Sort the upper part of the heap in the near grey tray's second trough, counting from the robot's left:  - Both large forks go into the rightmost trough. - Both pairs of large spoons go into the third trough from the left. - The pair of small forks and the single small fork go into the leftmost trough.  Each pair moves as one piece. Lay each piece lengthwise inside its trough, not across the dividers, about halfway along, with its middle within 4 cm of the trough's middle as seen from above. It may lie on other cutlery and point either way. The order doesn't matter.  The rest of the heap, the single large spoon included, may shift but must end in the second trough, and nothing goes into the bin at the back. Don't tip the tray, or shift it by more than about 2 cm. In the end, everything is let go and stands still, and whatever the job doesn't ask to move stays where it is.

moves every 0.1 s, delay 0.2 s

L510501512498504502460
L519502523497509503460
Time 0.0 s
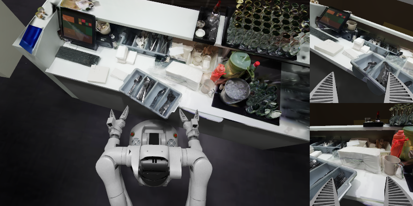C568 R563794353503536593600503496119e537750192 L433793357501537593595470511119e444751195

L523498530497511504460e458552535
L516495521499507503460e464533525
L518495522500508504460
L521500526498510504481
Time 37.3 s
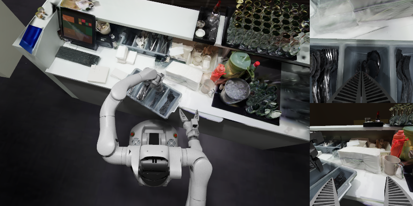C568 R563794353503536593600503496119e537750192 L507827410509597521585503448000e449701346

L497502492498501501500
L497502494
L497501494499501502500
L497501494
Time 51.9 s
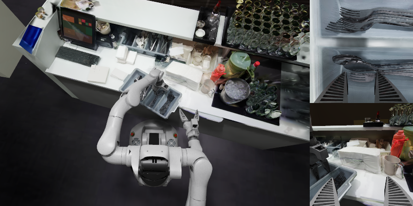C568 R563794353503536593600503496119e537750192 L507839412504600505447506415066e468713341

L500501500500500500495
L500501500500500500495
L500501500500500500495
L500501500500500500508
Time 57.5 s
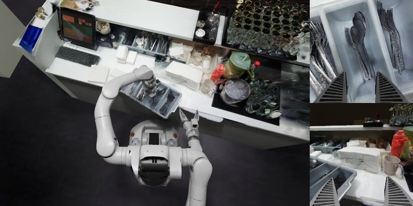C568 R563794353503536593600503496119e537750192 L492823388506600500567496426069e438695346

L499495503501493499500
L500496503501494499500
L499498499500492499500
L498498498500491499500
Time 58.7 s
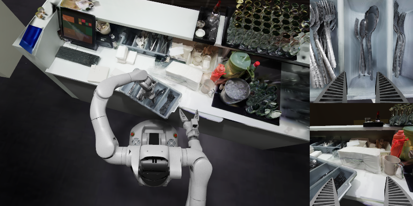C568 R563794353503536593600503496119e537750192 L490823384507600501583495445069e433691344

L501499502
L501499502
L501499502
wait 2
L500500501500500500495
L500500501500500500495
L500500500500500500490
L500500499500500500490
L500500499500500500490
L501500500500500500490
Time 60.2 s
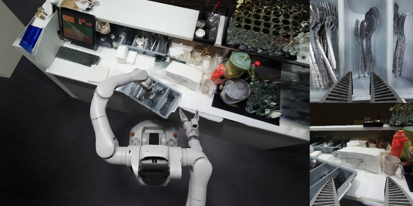C568 R563794353503536593600503496119e537750192 L490823385507600502583495445040e433690344

L500500500500500500490
L501500500500500500490
L501500500500500500490
L500500501500500500491
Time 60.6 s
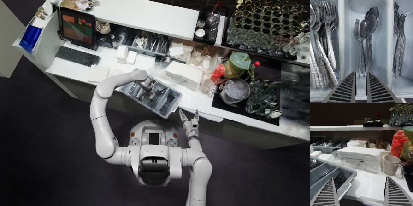C568 R563794353503536593600503496119e537750192 L490823385507600501584495445022e433690344

L500500501500500500493
L500500500500500500495
L500500499500500500495
hold
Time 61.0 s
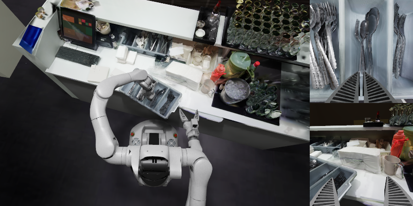C568 R563794353503536593600503496119e537750192 L490822385507600502584495445005e433690344

hold
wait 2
L500512500501500501500
L500525500
L500532499501501503500
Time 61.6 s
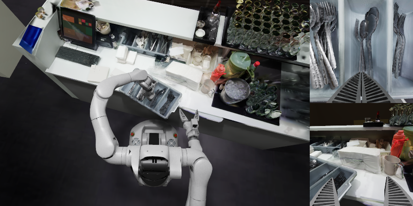C568 R563794353503536593600503496119e537750192 L490823385507600502584495446000e433691345

L501531498501501503500
L501520499
L500516500
L499517502501500501500
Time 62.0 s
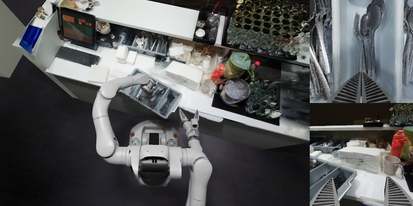C568 R563794353503536593600503496119e537750192 L490833384504600503584498445000e436697346

L500513500
L500509500
L500510502
L502507500
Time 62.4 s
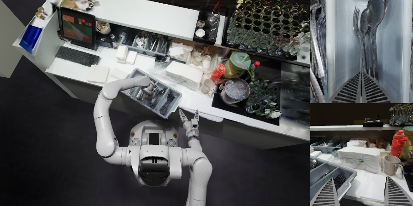C568 R563794353503536593600503496119e537750192 L490839384503600504584499445000e437700347

L504502498499500499500e497506501
L506500497499500498500e495505500
L502501496498500498500
L501500498
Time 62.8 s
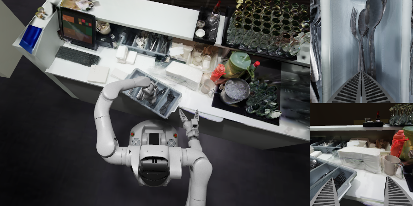C568 R563794353503536593600503496119e537750192 L492840384505600504584498446000e437702347

L501500498
L503499498499501499500
L505499497499501498500
L505499496499501497500
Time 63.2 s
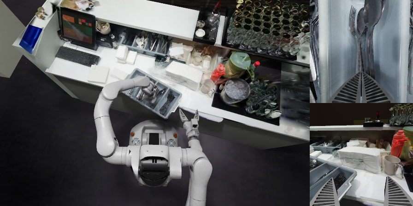C568 R563794353503536593600503496119e537750192 L492840383506600502584496446000e436702347

L505499496
L505499496
L504500497
L504500497
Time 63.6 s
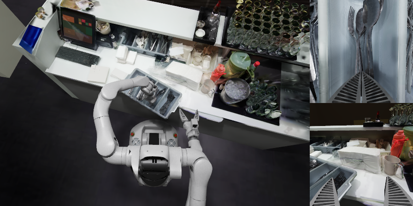C568 R563794353503536593600503496119e537752192 L492840383508600502584494445000e435702347

L505500497
L504500497
L504500497
L504500497
L504500497
L504500497
L504500497
L504500497
L504500497
L504500497
R491501512498497501495 L500498499500500501500
R481502524496494502495 L497496502501500503500
R476498531496493502490 L494495504502500504500
R485495521499496501490 L494497504502500503500
R485494521499495501490 L497492503505500500500
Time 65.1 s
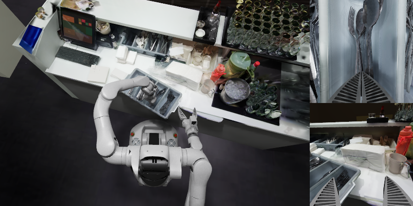C568 R558796358497541591600505501111e540761198 L492839383506600502584496445000e435701347

R479499526496494502490 L497487504507500498500
R477496532497493502490 L495483507509500496500
R485493522499495501490 L495489507506500498500
R485496521498495501490 L497492506506499497500
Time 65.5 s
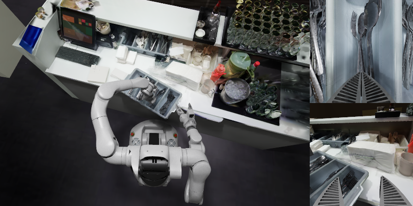C568 R552797367490546588599507508093e544778215 L491835384507599509583499445000e430699346

R480500526497494502490 L500492507509500495500
R477498531497493502490 L500491507511500494500
R484497520498495501490 L498494505507499497500
R486498521497496501490e539508539 L498497503506499497500
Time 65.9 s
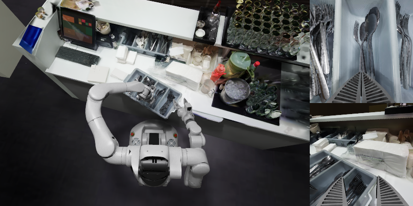C568 R545797377482549585598510515075e548789235 L491832386514597520583499445000e421697344

R483502526495495501490e560505557 L499497505509500495500
R481504534494493500490e564501570 L498498503510500494500
R489501528495494500490e554497557 L498500501505499497500
R491502532495494500490e541495557 L498500501505499497500
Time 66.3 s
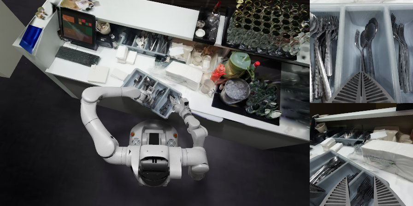C568 R537797383474551582597514521057e558792250 L492830387520593531583500444000e412698341

R489505535495494500490e527493555 L500499504509500495500
R485506534496494500490 L499500502510499494500
R491501522498497500490 L498500501505499496500
R492502515494503501490 L499500502507499495500
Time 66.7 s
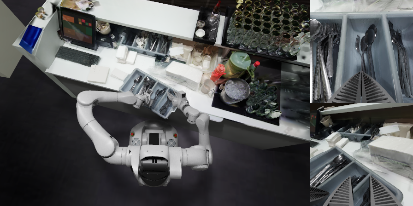C568 R530801394466557575594518529039e571791269 L492829388527588540583500444000e405702338

R489508515489509501490e485494541 L501498506513500493500
R490509520486512500490 L500501499507499495500
R490508522485513500490e620414556 L498502498
R512519525482519497491e621382570 L498500501
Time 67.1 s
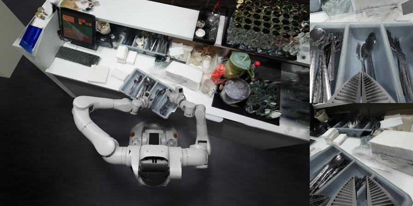C568 R520802400465563569594524525019e576785285 L493829389534579551583500445000e398707335

R531526530479525495493e590369579 L499500501
R547528538477530495495e558368580
R560521539482530495495e541390559
R568511541489528494500e530412540
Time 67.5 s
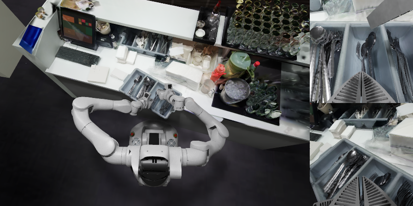C568 R505806400464572559593529521005e596767299 L492829389534579551584500445000e397708334

R563499538495522495500e522434523
R538492538495519497500e501451528
R506494532491515500500
R489500525489512500500
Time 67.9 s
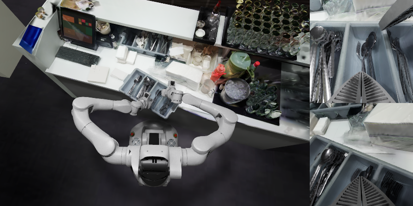C568 R521815407484584552596525490000e603742315 L492829389534579551584500445000e397708334

R491498517495506500500
R491495517496506500500
R492506511492508501500e477487520
R492506512493507500500
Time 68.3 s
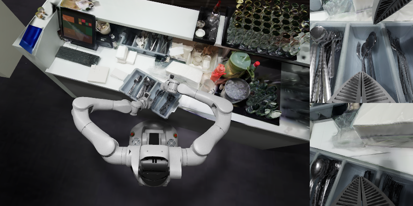C568 R518816413488590543594524476000e597734325 L492829389534579551584500445000e397708334

R494500509497503500500
R495502505496503500500
R496503504495504500500e486485511
R496503505496503500500e486483510
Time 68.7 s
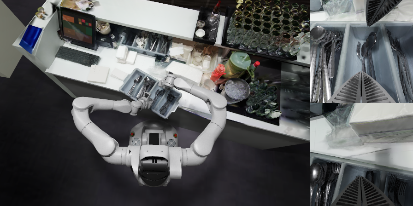C568 R516819416491593536591522466000e589730331 L492829389534579551584500445000e397708334

R494497510498503500500
R496499507498503500500
R497503503497502500500
R497504502496502500500
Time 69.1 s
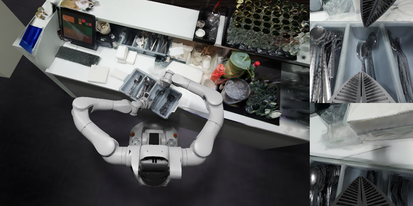C568 R515821418492595531589520460000e584727335 L492829389534579551584500445000e397708334

R497504500497502500500e490495505
R497502499e496494503
R498497503 Le503496502
R498497503 Le503496502
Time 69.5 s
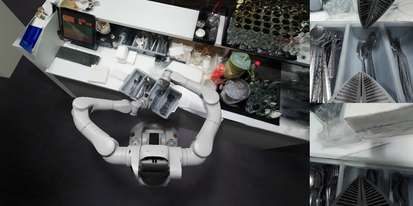C568 R514822418493596526588518457000e581726336 L492829389534579551584500445000e397708334

R499498502
R499499501
R499499501
R498499501
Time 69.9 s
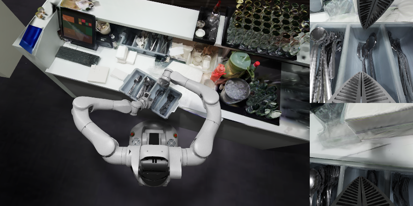C568 R514822418493596527588518457000e580726337 L492829390534579552584500445000e398707334

R498499501
R499499501
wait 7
R498509502500501499500 L500500500500500500518
R497519504499502498500 L500500500500500500518
R496527503498502497500 L500500500500500500512
R496527502498502497500
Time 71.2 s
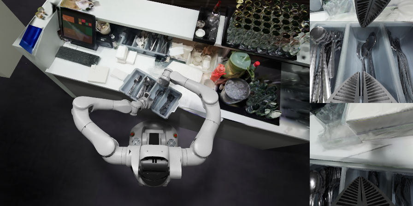C568 R514823420494596527588518455000e579727337 L492829389534579551584500445011e398707334

R496519499
R497516499499500499500
R499516500499501498500
R500514499
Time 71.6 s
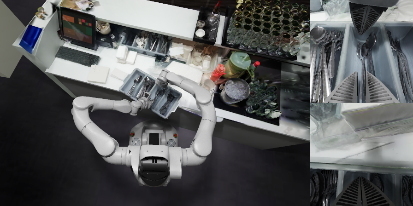C568 R513831422497597526587515452000e572731338 L492829389534579551584500445017e398707334

R500512498498500498500
R502511498
R501508497
R501508496498500499500e494509498
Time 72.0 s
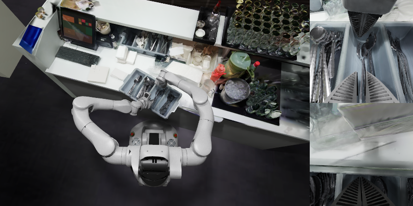C568 R513835423499597525586513451000e568733339 L492829389534579551584500445017e398707334

R501509497
R502510496498500498500
R502509497
R501509497
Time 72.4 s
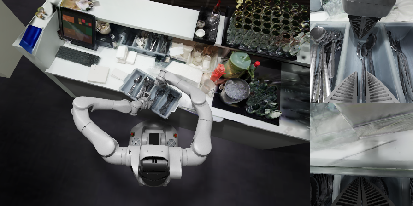C568 R513837423500597523586512450000e566736339 L492829389534579551584500445017e398707334

R501509498499500499500
R501506498
R500504497
R500503497
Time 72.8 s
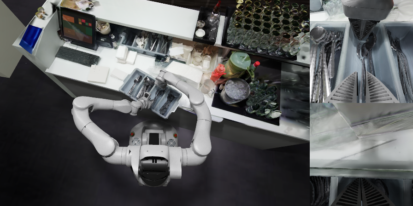C568 R513839423501598522585511449000e564737338 L492829389534579551584500445017e398707334

R500503497
R500503497
R500503498
R500502498
hold
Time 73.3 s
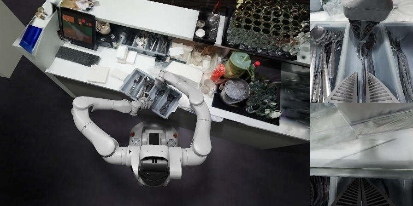C568 R513840422501598522586510449000e563737338 L492829389534579551584500445017e398707334

hold
R502501501
R502501501
hold
hold
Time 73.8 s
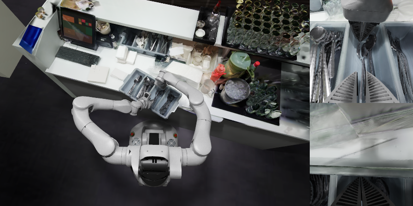C568 R513840422501598522586510450000e563737338 L492829389534579551584500445017e398707334

hold
R500501499
R500502498
R499502497
R499502497
R499501497
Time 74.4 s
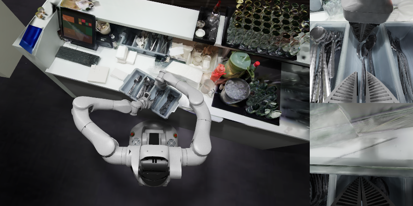C568 R513841421501598521586510450000e563737338 L492829389534579551584500445017e398707334

R498501496
R497501495
R496500494
R497501495
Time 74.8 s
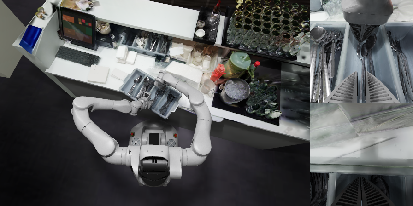C568 R513841421502597522586510450000e564738338 L492829389534579551584500445017e398707334

R497501495
R497501495
R497501495
R497501495
R497501496
R497501496
R497500496
R497500496
R497501495
R497501495
R497501496
R497501496
R497498496
R496496496
R495495496
R495494497
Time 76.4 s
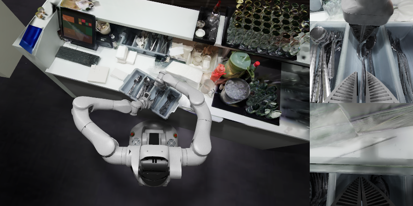C568 R513841421502597523586510449000e564737338 L492829389534579551584500445017e398707334

R494492497501499501500
R493490497
R493490498501498502500
R495490499502498502500
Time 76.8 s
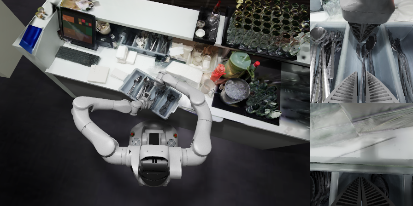C568 R512839420502597523586510450000e565736338 L492829389534579551584500445017e398707334

R495493499
R496497499
R496498499
R496498499
